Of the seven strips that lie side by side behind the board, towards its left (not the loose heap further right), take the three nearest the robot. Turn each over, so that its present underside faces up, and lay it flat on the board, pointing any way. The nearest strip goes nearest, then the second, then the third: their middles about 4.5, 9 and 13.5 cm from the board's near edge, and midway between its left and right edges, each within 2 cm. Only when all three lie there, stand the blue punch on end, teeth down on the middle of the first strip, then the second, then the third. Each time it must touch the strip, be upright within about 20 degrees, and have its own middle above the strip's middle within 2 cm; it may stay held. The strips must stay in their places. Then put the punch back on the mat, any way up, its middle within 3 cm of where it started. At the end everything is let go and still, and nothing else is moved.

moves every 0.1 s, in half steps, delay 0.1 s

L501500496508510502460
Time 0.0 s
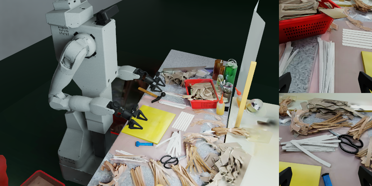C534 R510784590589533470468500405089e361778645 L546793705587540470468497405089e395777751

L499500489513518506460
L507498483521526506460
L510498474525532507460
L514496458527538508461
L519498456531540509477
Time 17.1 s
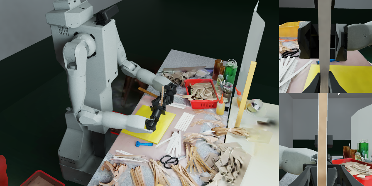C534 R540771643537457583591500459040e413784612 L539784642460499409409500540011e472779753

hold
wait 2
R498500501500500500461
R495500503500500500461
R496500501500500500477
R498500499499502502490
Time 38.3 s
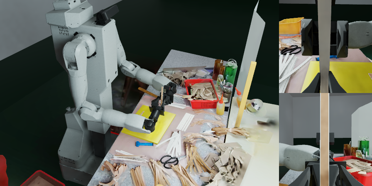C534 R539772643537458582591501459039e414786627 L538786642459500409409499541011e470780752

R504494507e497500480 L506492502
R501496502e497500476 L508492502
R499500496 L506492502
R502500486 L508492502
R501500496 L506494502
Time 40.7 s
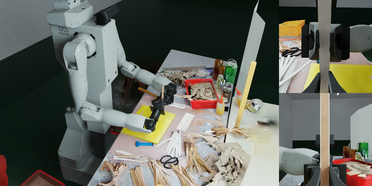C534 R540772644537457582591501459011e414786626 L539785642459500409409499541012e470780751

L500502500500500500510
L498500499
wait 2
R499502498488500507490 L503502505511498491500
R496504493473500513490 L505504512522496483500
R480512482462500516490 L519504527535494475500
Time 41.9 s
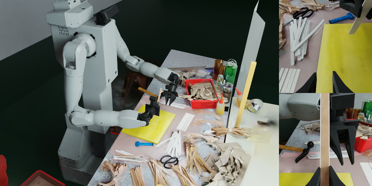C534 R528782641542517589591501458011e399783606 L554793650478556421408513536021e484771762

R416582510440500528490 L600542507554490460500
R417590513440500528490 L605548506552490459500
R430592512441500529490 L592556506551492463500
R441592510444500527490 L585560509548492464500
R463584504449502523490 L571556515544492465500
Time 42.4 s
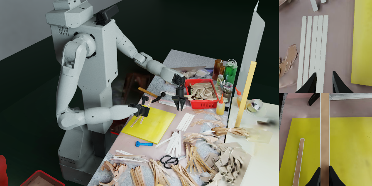C534 R509806646529570565591502458011e388778592 L578809655510590458412528538021e499763759

R482574497453502519490 L552554515540492470500
R498556491460502515490e545494474 L533546516534494477500
R508542488467500513490 L521540514529496479500
R507524490481500507490 L511524505514498488500
R512510489494502500490 L503514497
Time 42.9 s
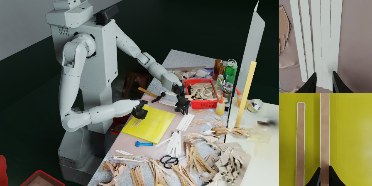C534 R506821646518590539590500457011e394776587 L586821660531594485417534543021e504761754

R504504495e494508519 L500508494
R498504501e492508519 L499504496
R496506507 L497500495
R497502512 L495500494
R500500506 L495500494
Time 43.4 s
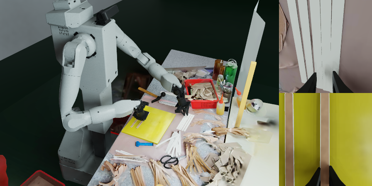C534 R507821644519591538590499456011e394777587 L587821660531594485417535543021e504761753

L497500495
hold
hold
hold
hold
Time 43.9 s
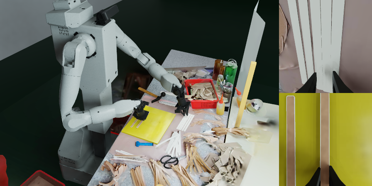C534 R507821645519590538590500456011e395777588 L586821659531594485417534543021e503761753

R498500499500500500521 L495506503500500500479
R498500499500500500521 L493512504500498500479
R498498501500500500517 L493518504500498500492
R500492500e497508518 L497516503
R500480500e497508518 L499518502
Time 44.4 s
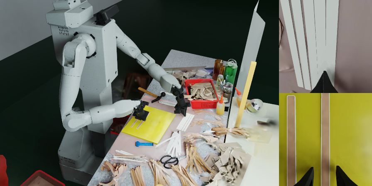C534 R506821644518591538590500456030e395777588 L585824659531594485417535543000e502762753

R501470504 L500520500
R498460506 L498514501
R502454501 L497510503
R503460497e504506514 L492510506
R504468495e500510521 L488510507
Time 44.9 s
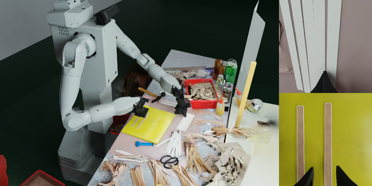C534 R506813645518591538590501457030e395778590 L586824659532593484417536542000e502762753

R502486499 L485510508
R494496513 L481510509
R497500503 L488504507
Re495510530 L494500505
Re494512536 L497492503509500513500
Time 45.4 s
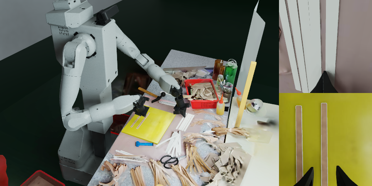C534 R507811643518591538590500456030e395779592 L584824659532593483417536542000e502762753

R500500508 L497486503513500520500
R496502505 L503486503510500515500
R500500494 L502488499508500517500
R502498492e496508526 L489494503513502527500
Re496510528 L489496503515502527500
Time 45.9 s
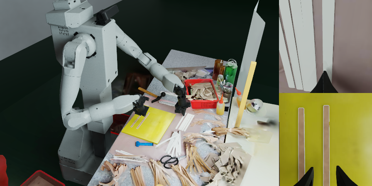C534 R507811643519591537590500456030e394780596 L581824662512599494412514545000e507759749

R497500510 L496492501512500522500
R496500505 L498492499508500515500
R499500496 L501496498505500506500
R502498494
hold
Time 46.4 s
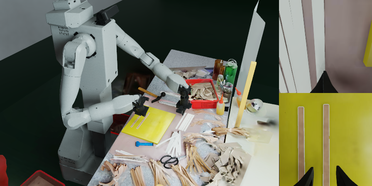C534 R506811644518591538590500456030e393781598 L581822662501600500411501545000e511756744

hold
hold
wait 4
L502500499500498500522
L507500496500498500522
L507504498500498500517
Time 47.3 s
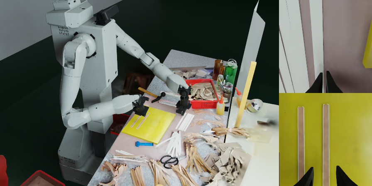C534 R506811644518591538590500456030e393781599 L581823662500600501410500544019e511756744

L505508497
L501512498
L500514500
L500516500
L500512500
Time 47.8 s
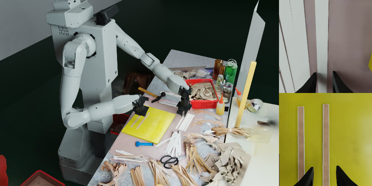C534 R506811644518591538590500456030e393781599 L582825661501600500410501544021e511756742

L498508501e505496504
L498506499e505496506
L498504499
L498506501
L498506501
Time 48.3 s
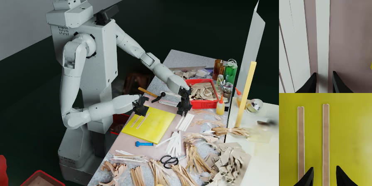C534 R506811644518591538590500456030e393781599 L582825661501600501410500544021e512755742

L498506501
L498504501
R500500500500500500510 L498504501500500500479
R500502500500500500510 L498504499500502500479
R500500500500500500506 L497504503500502500490
L495504503499500502490
L496504501499500502490
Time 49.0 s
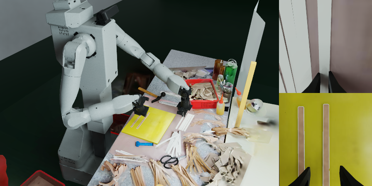C534 R506811644518591538590500456039e392781600 L582825661502600500410501544011e512755742

L496504501
R500498500509500497500 L498504501
R501494498519500491500 L498504501
R497488495529500488500 L497498503
R491484495533498487500 L497490503
R497474489538500486500 L490476491488500507490
R505466485541500483500 L485462479475500513490
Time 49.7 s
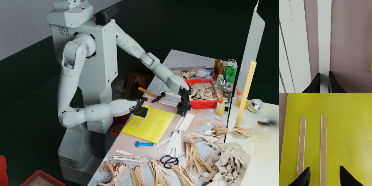C534 R507805642528575560590501457039e387782605 L580825659498600497411500545011e511756744

R520458481544500480500 L483442474462498516490
R529458479546500480500 L478432475457496519490
R541454481547500481500 L459424477450498521490
R553450482548500479500 L441426480448498522490
R565446486549500477500 L424430490445498525490
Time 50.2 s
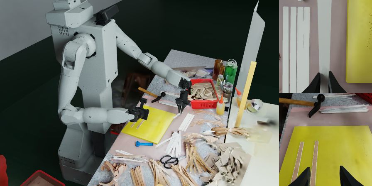C534 R514793636539538584591501458039e389784613 L570807651480588456410501543011e504761751

R569444491549500477500e570508519 L418432494442498527490e433538555
R571446500549500477500e571506515 L420438497444498527490e428538545
R544470500527498487500 L450468506466500515490
R543472502527500487500 L454470501467500513490
R526478504519500491500 L468468497474498511490
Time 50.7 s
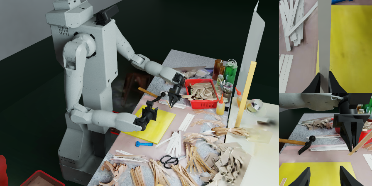C534 R527781635541500591591500459039e403786619 L553795650465557425409500542011e488769760

R537476515526500489500e534500512 L459464490464498516490
R543466523536498484500e545500516 L446460480452498521490
R548460522539500482500 L445468473447498524490
R542468527534500485500 L453488469454498522490
R528474531529500486500 L474492469461498520490
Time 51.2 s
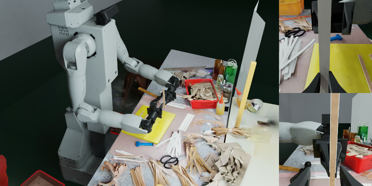C534 R537773640539467586591500459039e411786624 L539787644459513410409500541011e475777757

R521480527527500487500e520498510 L492488479466498515490
R511488518516500494500e505498483 L505490491481498507490
R506502508 L509490498494498500490
R504502487 L510490503
R502500492 L512490503
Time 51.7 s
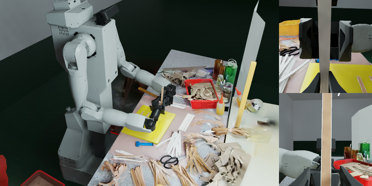C534 R539772644537457582591501459039e415786628 L538787642459500409409498541011e470780751

L510490503
L510492503
L508494502
L506496502
L504496501
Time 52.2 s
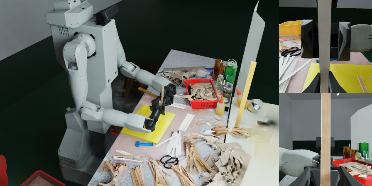C534 R539772644537457582591500459039e415786627 L539786642460500408408499540011e470780751

hold
hold
hold
hold
R500500500500500500461
R500500500500500500461
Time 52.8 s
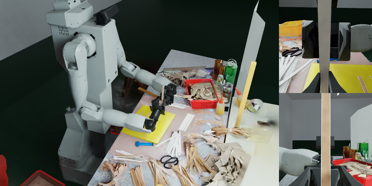C534 R539772644537457582591500459024e415786627 L539786642460500408408500540011e470780751

R500500500498500499477
R500500500498500499490
R500500500500500500490
R500500500500500500490
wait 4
L500500500500500500514
L500502500500500500513
L500500500500500500510
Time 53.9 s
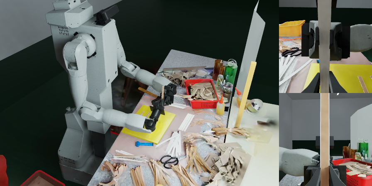C534 R539772644537457582591501459011e414786626 L539786642460500409409500540021e470780751

hold
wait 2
R497502497488500507490 L501500504
R496504493474500511490 L503500509
R484512483462500516490 L510500522
R476522474456502520490 L513502533
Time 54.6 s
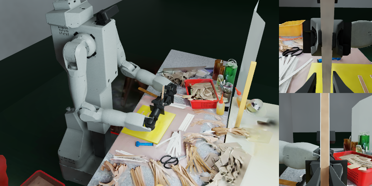C534 R539773644540474588591501459011e411785620 L540785644460500409409500540021e471779753

R461538476449500523490 L516500551
R449556481445500525490 L517500561e510486549
R440572491441500529490 L514502573e507482562
R437578496440500528490 L510504584
R437588500440500528490 L499502587
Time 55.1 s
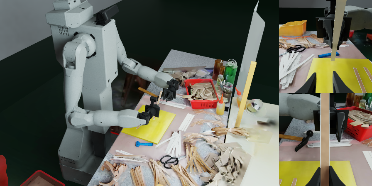C534 R528787640540529587590501457011e400782603 L544784659460500408408500540021e472776763

R442594499440500528490 L493496588
R454594501442500527490e485476437 L481496584e482474580
R465590500445500525490 L476496582e483470587
R481578494448500522490 L473498577
R495564488453502519490 L469498568
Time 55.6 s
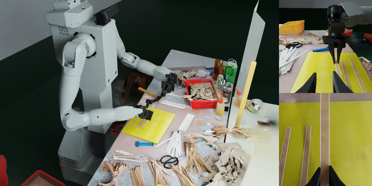C534 R516813642525577559590502457011e396778590 L542782680460500408408500540021e468771779

R503546488460502515490 L471498550
R507536492467500513490 L470498537e486472554
R506524493483500508490 L479500523e496472547
R506510493 L484504518
R504502495e495508517 L499500512
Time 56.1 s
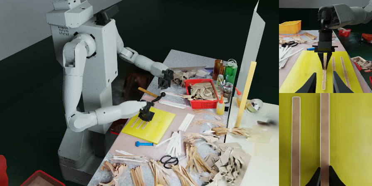C534 R517820640519590539590499456011e404776586 L536780689459500409409500541021e465767790

R498504501e495508517
R493506508 L496502499
R494504513 L496502499
R498502508
R499500504
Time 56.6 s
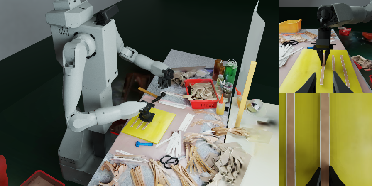C534 R517821639519590538590500456011e403777587 L537780690460500408408500540021e465766791

hold
hold
hold
R500500500500500500533
R500500500500500500533
R500500500500500500526
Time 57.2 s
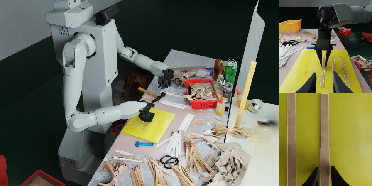C534 R517821640519590538590500456037e403777587 L537780690460500408408500540021e465766791

R500502500500500500507
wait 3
R500496500
R500494500
R500478500
R501464498
R501454498e505502506
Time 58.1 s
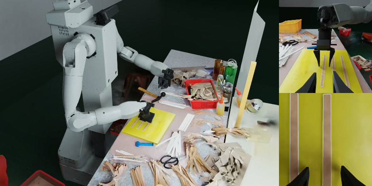C534 R516819641518590540590502456042e403777587 L537780690460500408408500540021e464766791

R504450495e506504508
R506470495
R500490508
R498500506
hold
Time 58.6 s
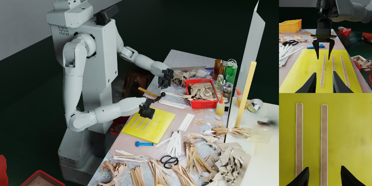C534 R517812639519590538590499457042e404777587 L537780690460500408408500540021e464766791

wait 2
R502498501e503498497
R505496504e506498495
R508494507501500496500e507496490
R516488509504500493500e511492484
R520486510506500493500e514490479
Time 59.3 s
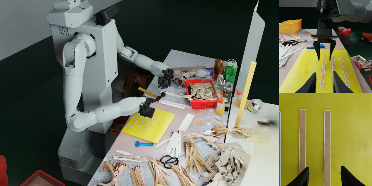C534 R518811643520589542590500457042e405776586 L537780690460500408408500540021e464766791

R522486509506500493500e518486474
R526482510505500491500e522484469
R526482510507502492500e523480465
R527480508509502492500e523478463
R528480504509504492500e524474461
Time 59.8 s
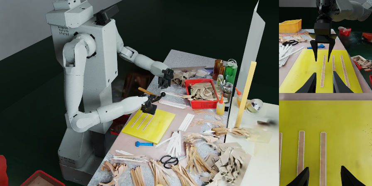C534 R523806649526583549590498456042e410773580 L537780690460500408408500540021e464766791

R530480503509506492500e525472457
R529482502508508494500e528468456
R529482494507510496500e526466454
R529482488507514498500e526462454
R529486479507516498500e525460451
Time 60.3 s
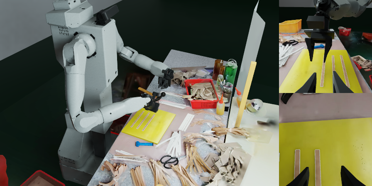C534 R529802652534576555585500448042e417765569 L537780690460500408408500540021e464766791

R526490474504518499500e523456451
R525494466503520503500e522454452
R523496459503522505500e521452452
R524500449500524506500e518450453
R520504439497526510500e516448453
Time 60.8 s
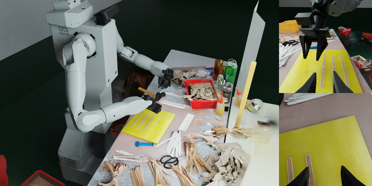C534 R533802648539575553575507434042e421756559 L537780690460500408408500540021e464766791

R518508432497528510500e514448454
R514508425495530511500e511446455
R509512415492532514500e507446456
R503512411490530514500e506448460
R498514408489530516500e503448461
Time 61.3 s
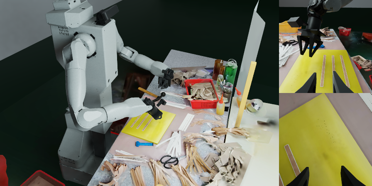C534 R534806632541582540554513417042e424744549 L537780690460500408408500540021e464766791

R492516406489532517500e500448465
R489514403487532517500e498450466
R485510404487530517500e495452469
R478510406487528517500e492454471
R473508407487526517500e491456472
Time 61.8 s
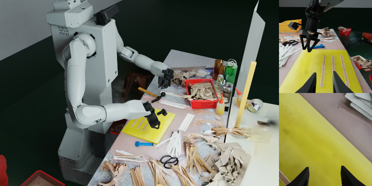C534 R529812611534592521527512404042e424733542 L537780690460500408408500540021e464766791

R472506412487526517500e490458476
R473502417487524515500e490462478
R472500427490520514500e491466481
R472500433490518514500e490470485
R475500438490518514500e491474487
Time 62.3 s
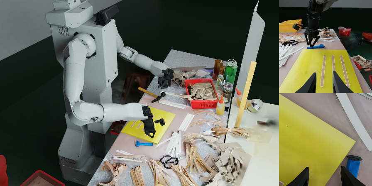C534 R520814594521597507506505400042e422725537 L537780690460500408408500540021e464766791

R479498450493514510500e493478489
R482496461493510508500e492482491
R484496468494508507500e493486494
R492498479497504503500e495490494
R498498487e497494497
